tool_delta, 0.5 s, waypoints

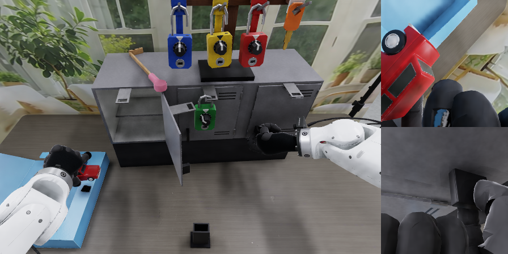R 220 519 504, -7 50 86, 100 0 7, 8, tips -25 -146 194, -16 -151 189, -16 -120 109, -5 -119 103, 9 -115 89. L -340 548 380, -28 95 12, -13 -16 98, 43, tips -43 146 180, -26 191 179, -9 140 101, 4 137 77, 16 137 66. Camera 697, 0 69 73, 100 0 0

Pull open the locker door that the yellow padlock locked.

R483512469515500491492r500500500l500500500 L550485529497499500478t500500500i500500500l500500500
